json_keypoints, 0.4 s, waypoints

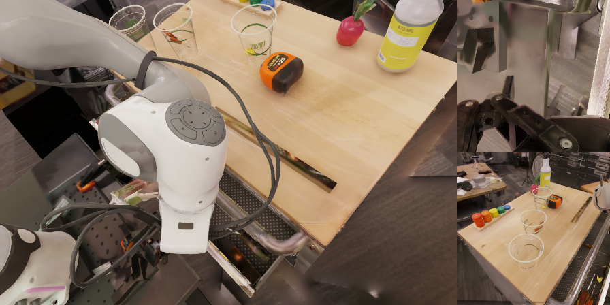R 227 -166 -85, -45 8 -89, 89 7 -44, 87. Camera 320 -372 451, 20 46 -86, 71 -68 -20
{"arm": {"points": [281.0, -174.8, 22.3, 179.3, -169.1, -60.7, 275.0, -162.1, -108.3]}}

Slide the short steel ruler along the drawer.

{"arm": {"points": [273.2, -173.4, 26.6, 172.1, -167.2, -57.2, 268.4, -158.3, -103.9]}}
